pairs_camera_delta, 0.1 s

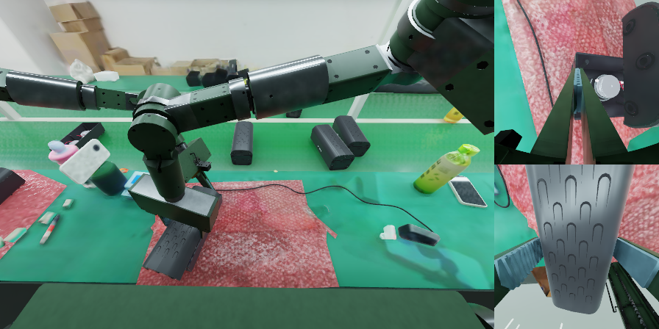R -151 152 413, -14 66 74, 95 29 -8, 86. L -124 78 550, 43 81 40, -26 53 -80, 0. Base. Head 0 46. Camera 527, -1 -70 -71

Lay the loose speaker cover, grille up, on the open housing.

R: position x=-6 y=+8 z=+12 rotation rx=-0.2 ry=+0.0 rz=+0.1 grip=-11 | L: position x=+0 y=+0 z=+0 | base forward=+0 left=+0 turn_left=+0.0 | head pan=+0.0 tilt=-0.1
